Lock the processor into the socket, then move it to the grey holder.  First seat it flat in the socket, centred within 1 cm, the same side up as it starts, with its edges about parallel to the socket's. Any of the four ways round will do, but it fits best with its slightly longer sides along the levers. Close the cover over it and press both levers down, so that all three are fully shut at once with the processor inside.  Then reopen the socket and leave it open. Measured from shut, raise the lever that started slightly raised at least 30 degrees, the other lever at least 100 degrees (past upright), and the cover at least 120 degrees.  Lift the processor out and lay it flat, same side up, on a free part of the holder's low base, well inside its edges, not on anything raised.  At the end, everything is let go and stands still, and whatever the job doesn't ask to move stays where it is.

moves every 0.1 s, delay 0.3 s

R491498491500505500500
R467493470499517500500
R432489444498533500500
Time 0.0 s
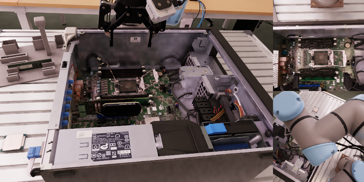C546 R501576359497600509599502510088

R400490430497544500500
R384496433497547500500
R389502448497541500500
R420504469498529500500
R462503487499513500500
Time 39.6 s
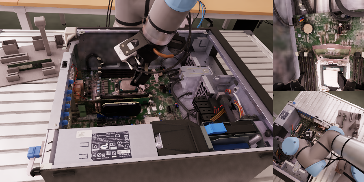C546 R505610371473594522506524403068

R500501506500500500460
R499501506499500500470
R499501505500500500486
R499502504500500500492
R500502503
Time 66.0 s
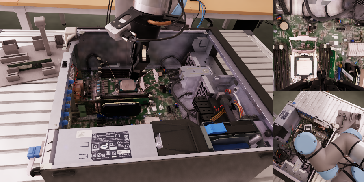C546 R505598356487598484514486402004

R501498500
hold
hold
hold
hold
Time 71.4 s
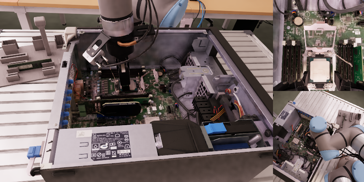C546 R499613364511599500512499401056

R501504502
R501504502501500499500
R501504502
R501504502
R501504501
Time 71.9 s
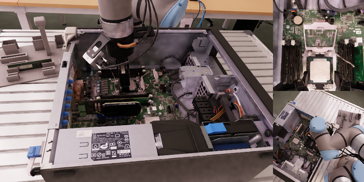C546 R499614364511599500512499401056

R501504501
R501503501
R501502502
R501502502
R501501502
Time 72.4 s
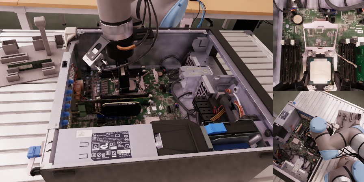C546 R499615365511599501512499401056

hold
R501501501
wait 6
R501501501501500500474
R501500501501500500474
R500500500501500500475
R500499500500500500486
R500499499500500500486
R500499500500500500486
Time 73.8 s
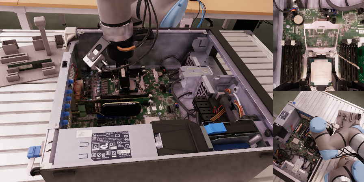C546 R499616365512599502512500401045

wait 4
R500494499
R500488499
R500483499
R500483500
R500488499
R500494499
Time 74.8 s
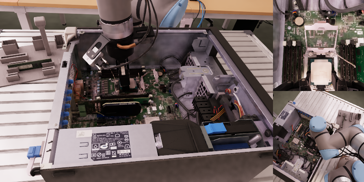C546 R499613365512599502512501401045

hold
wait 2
R497495497499499500490
R491481490500497500490
R483461481500495500490
R477441475500492500490
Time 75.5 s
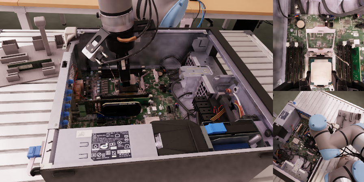C546 R499609365512599502512500401045

R476428475500491500490
R477419479500490500490
R481417485500491500490
R485423492500491500490
R491437497500493500490
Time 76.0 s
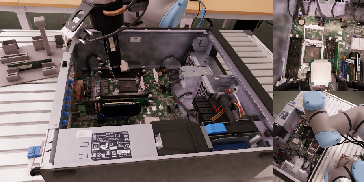C546 R491586356512599503522500403045

R495459500500495500490
R498482500
R499496500
hold
hold
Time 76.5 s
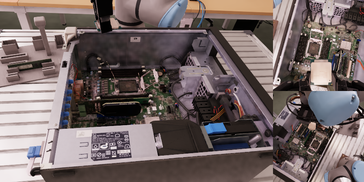C546 R486558353511599504533500406045

hold
R493503500
R476509501
R453519504
R430528510500499500490
R414535519
R403540532500499501490
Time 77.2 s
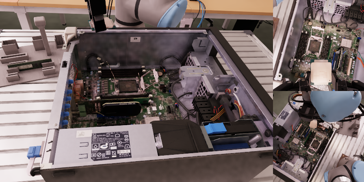C546 R481559353511599504534500406045

R401543546
R405544558500498500490
R415543566
R429539569
R445534565501499499490
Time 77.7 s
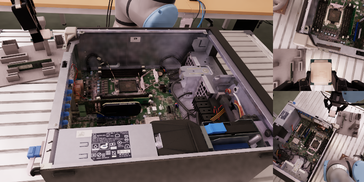C546 R440575365510599504535500406045

R462526554
R478517535
R492508516
R499503503
hold
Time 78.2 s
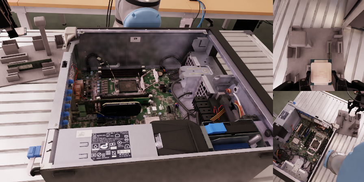C546 R411590392511599505537501407045

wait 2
R503507501
R505512502
R506516502
R505516503
R506516503
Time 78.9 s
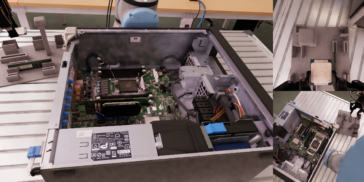C546 R411592395511599505537500407045

R504511502
R504510502
R505512502
R507516503
R506516502
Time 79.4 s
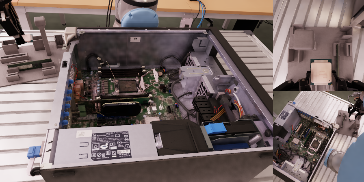C546 R413599396511599505537500407045

R506516503
R506515503500501499490
R505513503
R503512501
R503512501
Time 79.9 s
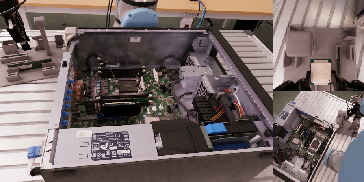C546 R415605397511599505537500407045

R502512501
R502510501
R502509501
R502509501
R502509501
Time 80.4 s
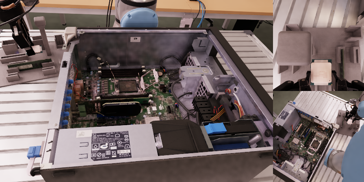C546 R417611397512599505536500407045

R501508501
R501505500
R501505500
R501505500
R501506500
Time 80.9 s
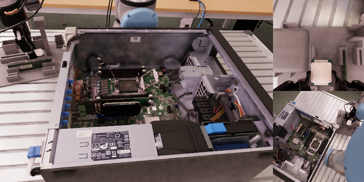C546 R417614397512599505536500407045

R500505500
R501504500
R501504500
R501504500
R500504500
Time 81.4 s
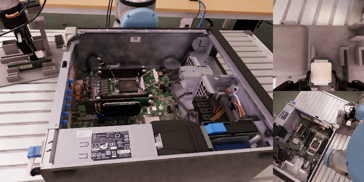C546 R417616397512599505536500407045

R500503500
R501503500
R501503500
R501503500
R500503500
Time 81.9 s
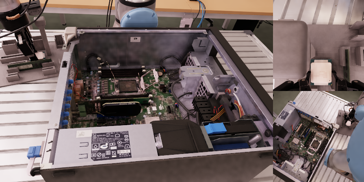C546 R417617397512599505536500407045

R501504500
R501504500
R501504500
R500502500
hold
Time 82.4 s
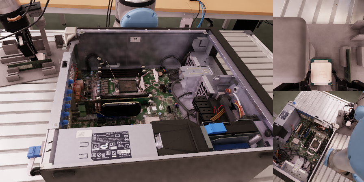C546 R417619398512599505536500407045

hold
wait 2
R500501500500500500514
R500501500500500500509
R500500500500500500509
hold
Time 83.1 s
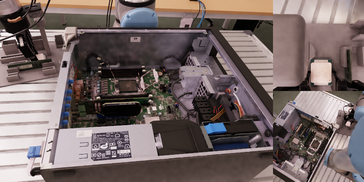C546 R417619398512599505536500407045

hold
hold
hold
hold
hold
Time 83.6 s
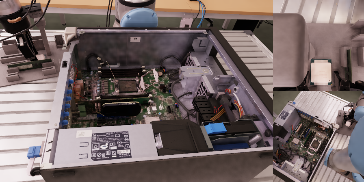C546 R418619398512599505536500407053

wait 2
R500494500
R500488500
R499483500
R499488500
R498488500
R498487499
R497483499
R497484499
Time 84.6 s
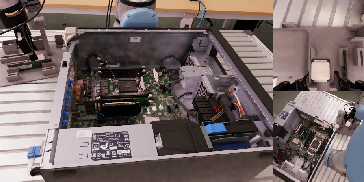C546 R418615398512599505536500407053

R497484499
R498488499
R498487499
R497486499
R495483498
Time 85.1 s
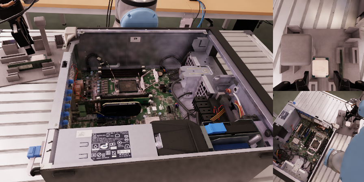C546 R417608397512599505536500407053

R495484498
R495484498
R496484499
R497490499
R499496499
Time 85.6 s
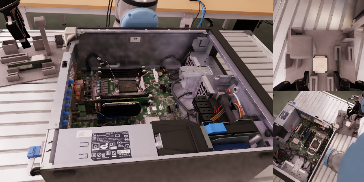C546 R416602397512599505536500407053

hold
hold
hold
hold
hold
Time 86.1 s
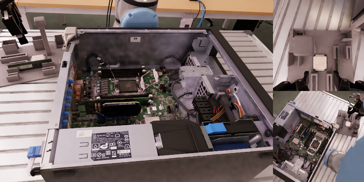C546 R415598396512599505536500407053

hold
hold
hold
hold
hold
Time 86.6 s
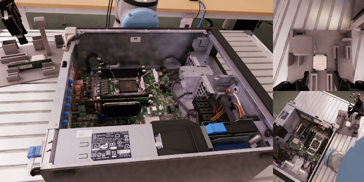C546 R415598396512599505536500407053

hold
hold
hold
hold
hold
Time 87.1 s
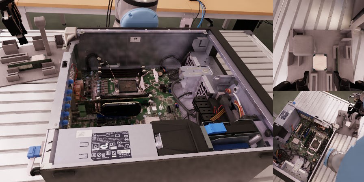C546 R415598396512599505536500407053

done
